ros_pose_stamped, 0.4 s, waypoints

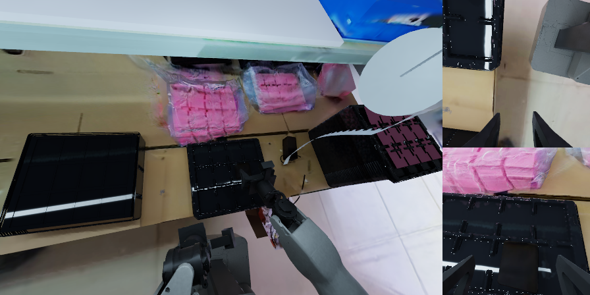R 528 -58 151, 78 18 -59, 21 -98 -1, 81. L 301 155 195, 3 -14 -99, -98 -20 0, 32. Base. Camera 389 187 739, 36 -19 -91, -3 -98 19
right_pose: {position: {x: 0.5284, y: -0.0578, z: 0.1510}, orientation: {x: -0.888, y: -0.093, z: -0.447, w: 0.053}}
right_gripper: {position: 0.0806}
left_pose: {position: {x: 0.3013, y: 0.1553, z: 0.1955}, orientation: {x: 0.774, y: -0.630, z: 0.054, w: 0.045}}
left_gripper: {position: 0.0322}
base: {forward: 0.0000, left: 0.0000, turn_left: 0.000}

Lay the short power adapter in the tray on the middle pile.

right_pose: {position: {x: 0.5271, y: -0.0575, z: 0.1495}, orientation: {x: -0.889, y: -0.093, z: -0.446, w: 0.053}}
right_gripper: {position: 0.0823}
left_pose: {position: {x: 0.3014, y: 0.1556, z: 0.1954}, orientation: {x: 0.774, y: -0.630, z: 0.054, w: 0.044}}
left_gripper: {position: 0.0338}
base: {forward: 0.0000, left: 0.0000, turn_left: 0.001}
